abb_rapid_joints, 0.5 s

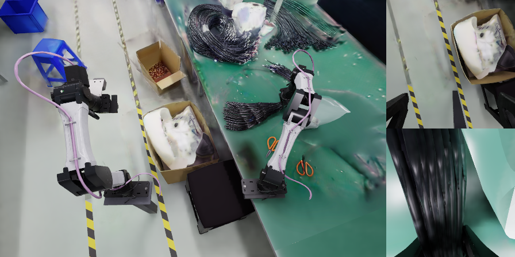R joints -23 143 123 -68 3 56, 450 -507 35, 1 -5 -100, -98 -19 0, 28. L joints 14 74 90 -80 5 10, 269 358 308, 44 1 -90, 3 -100 0, 90. Camera -195 13 990, 47 -1 -88, -2 -100 0
T_ROB_R: MoveAbsJ [-22.8,143.2,123.0,-67.8,2.5,56.2], vmax, fine, tool0;
T_ROB_R: g_MoveTo 27.6;
T_ROB_L: MoveAbsJ [13.6,74.3,89.8,-80.0,5.2,10.4], vmax, fine, tool0;
T_ROB_L: g_MoveTo 89.6;

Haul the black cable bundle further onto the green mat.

T_ROB_R: MoveAbsJ [-24.4,138.7,126.1,-58.8,4.5,58.0], vmax, fine, tool0;
T_ROB_R: g_MoveTo 0.0;
